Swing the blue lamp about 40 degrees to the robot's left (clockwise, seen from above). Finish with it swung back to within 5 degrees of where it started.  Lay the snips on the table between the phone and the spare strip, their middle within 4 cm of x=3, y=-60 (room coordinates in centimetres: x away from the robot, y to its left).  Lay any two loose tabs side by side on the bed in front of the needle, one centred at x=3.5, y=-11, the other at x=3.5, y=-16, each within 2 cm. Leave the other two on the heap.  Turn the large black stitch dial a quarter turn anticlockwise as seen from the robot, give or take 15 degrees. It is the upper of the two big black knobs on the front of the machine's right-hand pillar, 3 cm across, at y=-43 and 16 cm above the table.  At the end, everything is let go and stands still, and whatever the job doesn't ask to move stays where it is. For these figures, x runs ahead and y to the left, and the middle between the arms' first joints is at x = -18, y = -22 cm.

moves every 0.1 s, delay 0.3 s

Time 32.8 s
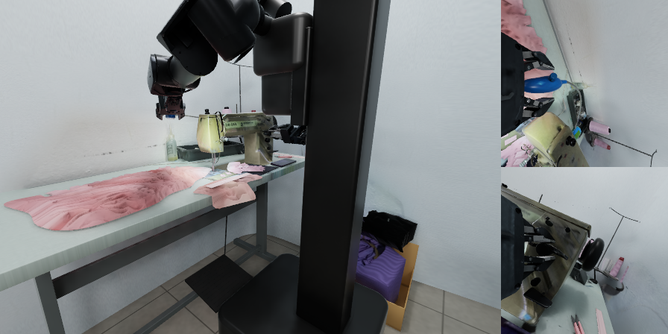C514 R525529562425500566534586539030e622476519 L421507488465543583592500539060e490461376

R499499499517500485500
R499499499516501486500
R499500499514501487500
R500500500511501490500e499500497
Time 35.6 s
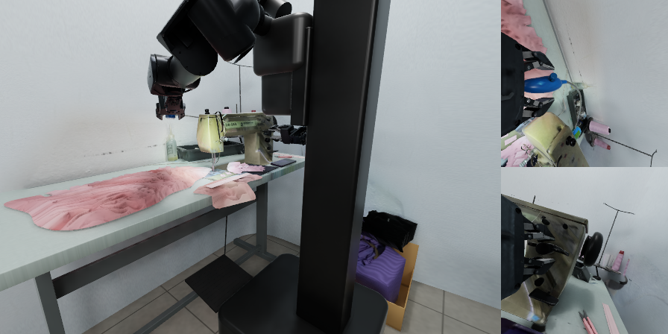C514 R526530563426500567522594524039e623477528 L421507488465543583592500539060e490461376

R500499499500500500488
R500500499500499500488
R500500499500499500488
R500500499500500500494
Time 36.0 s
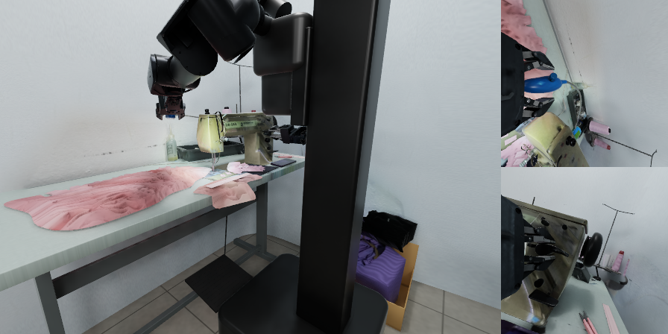C514 R526530563426499567522594525027e623477528 L421507488465543583592500539060e490461376

R500500499500500500494
R500500499504500497494
R500499499507500493504
R499499499510500490500
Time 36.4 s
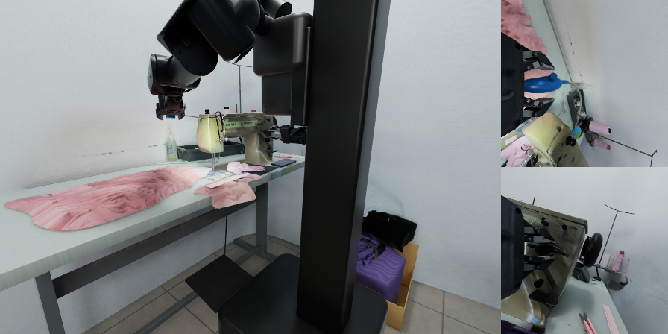C514 R526530563426499567522594525027e623477528 L421507488465543583592500539060e490461376

R499499499512500489500
R499499499515500487500
R499499498517500485500
R499499498517500484500e497498480
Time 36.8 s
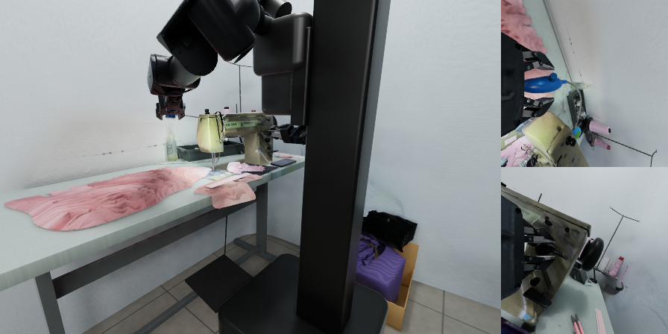C514 R525529562426500567534586538027e622478526 L421507488465543583592500539060e490461376

R499499499517500484500e498496477
R499500499515500485500
R499500499514500487500
R499500499511500489500
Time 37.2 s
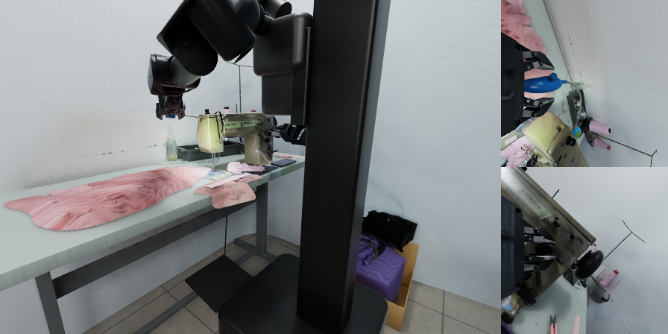C514 R525528562426499567551564557027e621478521 L421507488465543583592500539060e490461376

R500501499509500491500
R500501500505500495500
hold
hold
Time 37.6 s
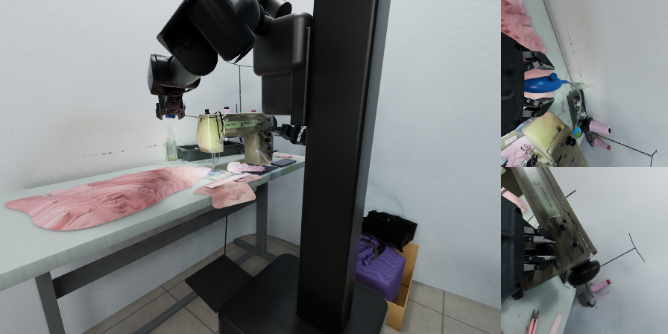C514 R525528561425499567559545567027e621477515 L421507488465543583592500539060e490461376

hold
R500501500500500499514 L500500500500500500469
R500501500500500500511 L500500500500500500469
R500500500500501500508 L500500500500500500479
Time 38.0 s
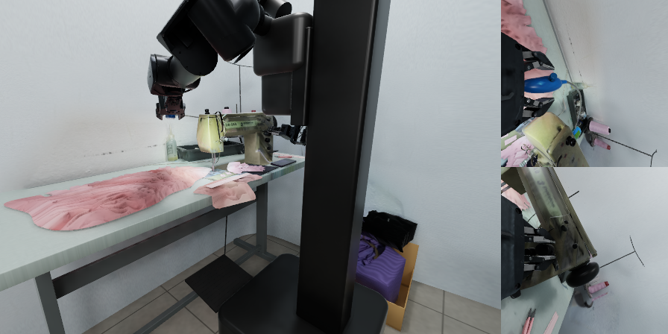C514 R525528561425499566560543568027e620477514 L421507488465543583592500539060e490461376

L500500500500500500492
L500500500500500500492
L500500500500500500492
hold
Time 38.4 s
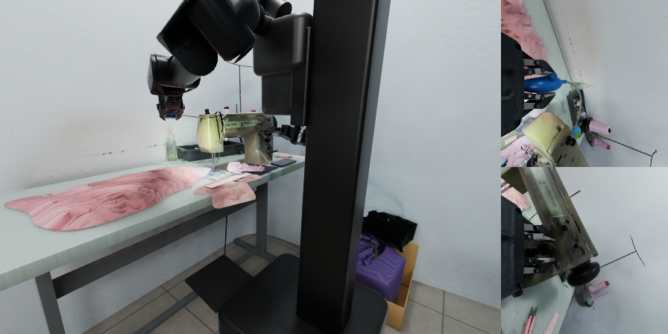C514 R525528561426500567560543567037e620477514 L421507488465543583592500539038e490461376

hold
R506499496 L504500497500497500490
R511499491 L508500495500494500490
R519502481499499500510 L518500489500488500490
R524503474499499500510 L526500485500483500490
R521504478499500499510 L534500485500479499490
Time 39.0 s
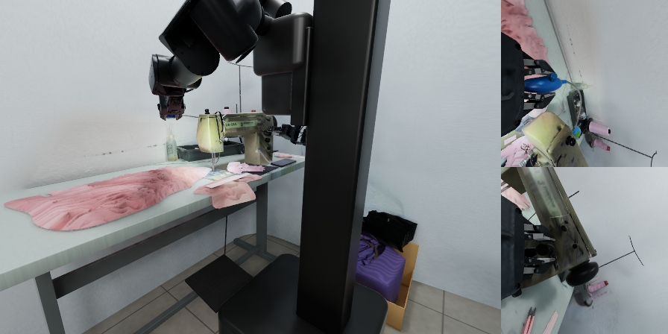C514 R527527560426499567560543567037e621476513 L422507487462543582590500543038e495461376

R514503485499500499505e504496501 L536500486500478499490
R506501493e503499506 L538500489500478499490
R501502496 L539500492500478499490
L538500495501479499490
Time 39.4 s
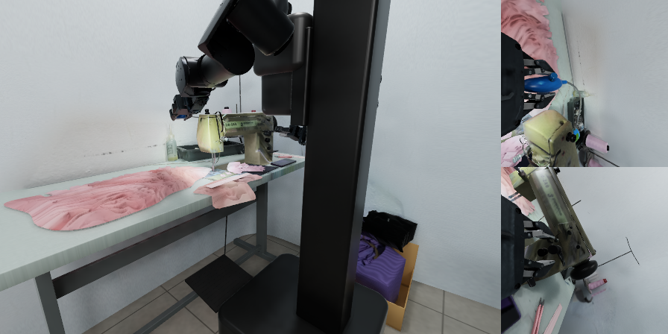C514 R535528553426499568561543567049e622473511 L434507482440543568575501566038e512458378

L537500498501480499490
L527500500501485498490
L518500500501490498490
L508500500501496499490e498501499
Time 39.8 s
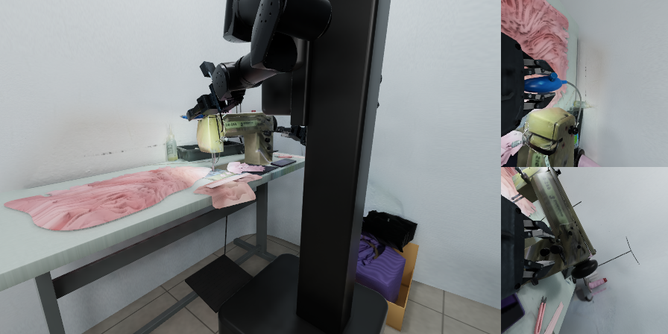C514 R535528552426499567560543567049e623473512 L449507480423543547553501585038e527454382

Re501501505 L503500500e493501496
Re501501505
hold
hold
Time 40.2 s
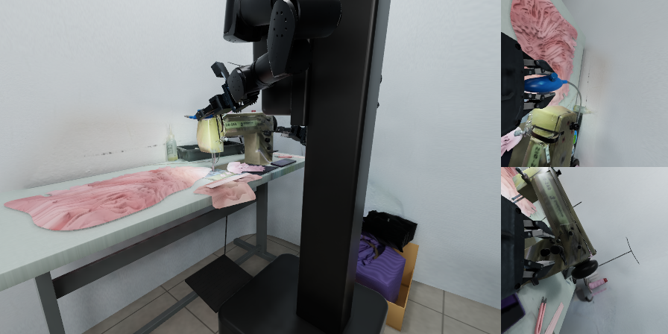C514 R535528552426500567560543567049e623473512 L453507480420544541546499589037e531454384

hold
hold
L500500500499500501526
L500500500499500501526
L501501500500500499519
